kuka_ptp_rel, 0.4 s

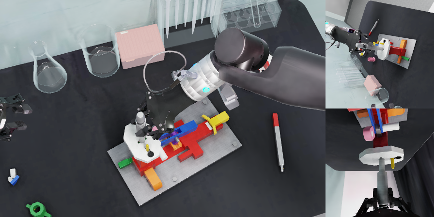R joints 100 29 -108 -75 -114 -16 -53, 466 43 241, -8 71 -70, -99 -11 0, 20. L joints -97 66 92 -76 -19 -49 -58, 496 254 318, 25 -71 -66, -44 53 -73, 28. Camera 93 86 1089, 42 -10 -90, -23 -97 0

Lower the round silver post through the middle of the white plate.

R: PTP_REL {A1 -0.24, A2 -0.10, A3 -0.09, A4 0.25, A5 -0.10, A6 0.27, A7 0.03}
R: GRIP(0.0)
L: GRIP(27.4)
